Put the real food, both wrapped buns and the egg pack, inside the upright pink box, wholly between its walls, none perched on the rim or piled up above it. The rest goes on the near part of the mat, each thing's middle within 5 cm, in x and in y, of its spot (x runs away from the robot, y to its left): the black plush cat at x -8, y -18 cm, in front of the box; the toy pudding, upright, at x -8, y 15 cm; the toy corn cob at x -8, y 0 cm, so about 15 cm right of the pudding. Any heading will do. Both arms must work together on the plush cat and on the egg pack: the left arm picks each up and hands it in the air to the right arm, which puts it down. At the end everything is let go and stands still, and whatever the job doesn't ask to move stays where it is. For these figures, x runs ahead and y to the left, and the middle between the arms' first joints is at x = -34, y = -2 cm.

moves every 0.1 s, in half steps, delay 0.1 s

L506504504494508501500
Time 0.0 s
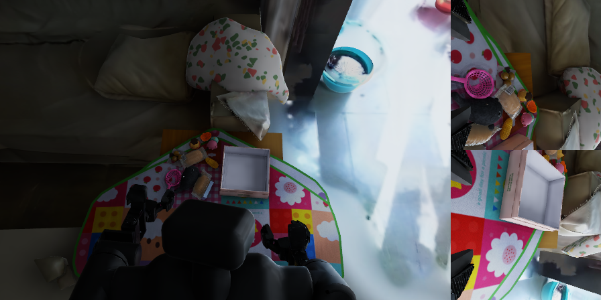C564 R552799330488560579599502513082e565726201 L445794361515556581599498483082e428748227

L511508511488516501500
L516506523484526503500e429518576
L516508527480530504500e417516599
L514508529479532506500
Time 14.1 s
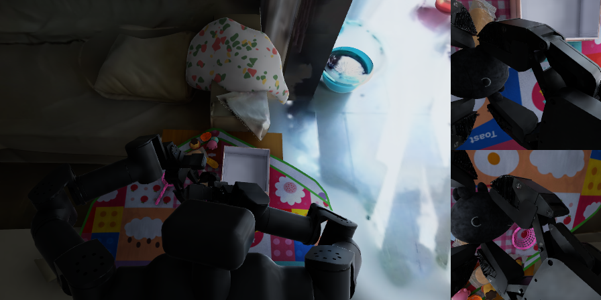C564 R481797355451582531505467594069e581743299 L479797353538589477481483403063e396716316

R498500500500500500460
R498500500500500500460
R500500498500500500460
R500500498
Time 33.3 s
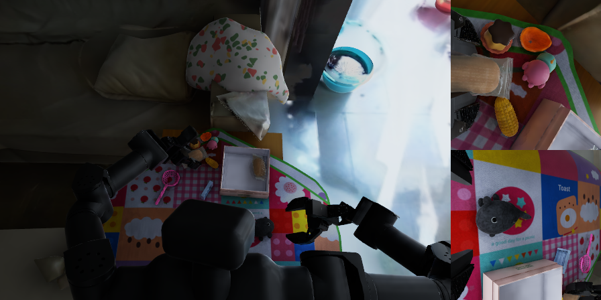C564 R556805327429570505507500600083e626702267 L475827403542587528555500417042e417725323

L500500498500500500460
hold
L498480500
L498458500
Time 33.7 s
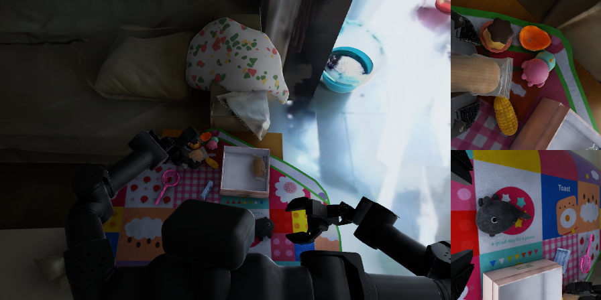C564 R556805327429570505507500600083e626702267 L476826402542587527555500416042e416724323

L499424506
L501404508
L503404508
L503414506
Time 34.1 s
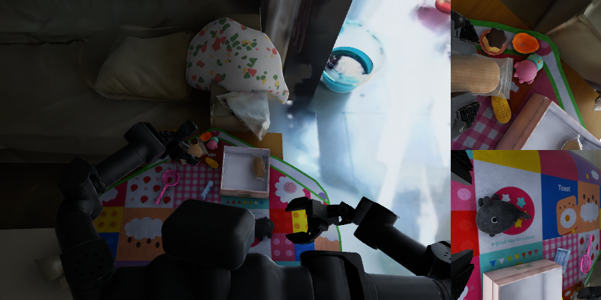C564 R556805327429570505507500600083e626702267 L475813402541587527555500416042e410719323

L502450504e488492497
L499480506e498504496
hold
hold
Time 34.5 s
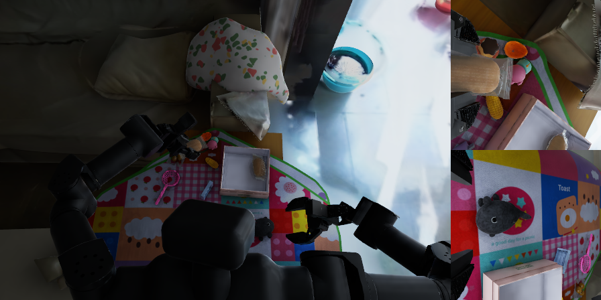C564 R556805327429570505507500600083e626702267 L475804403541587528555501417042e407717323

hold
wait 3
L519500492498490500490
L536500483496482500490
L563500469492474495490
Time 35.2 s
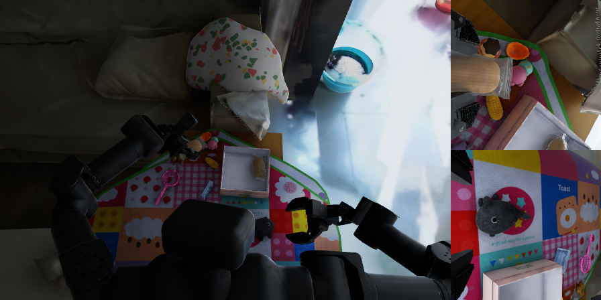C564 R556805327429570505507500600083e626702267 L476804402539587529559500420042e408718323

L569500468492466495490
L550500474494478496490
L552500474494480496490
L552502474494468499490
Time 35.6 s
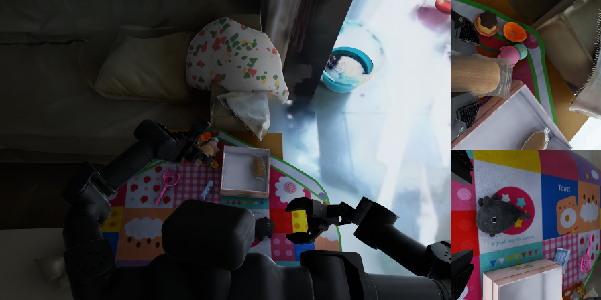C564 R556805327429570505507500600083e626702267 L487805397535588533574497432042e414725321

L553502472494480496490
L553502472492480495490
L550502476494468498490
L555500472495478494490e548540476
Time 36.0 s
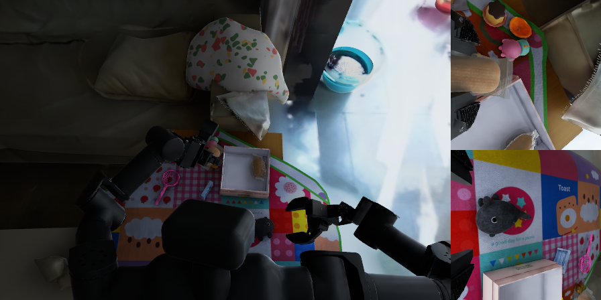C564 R556805327429570505507500600083e626702267 L493805394528589536584496445042e421731319

L551504472494478496490e548536474
L552502474494468499490
L555502472492478495490
L551504472492478495490
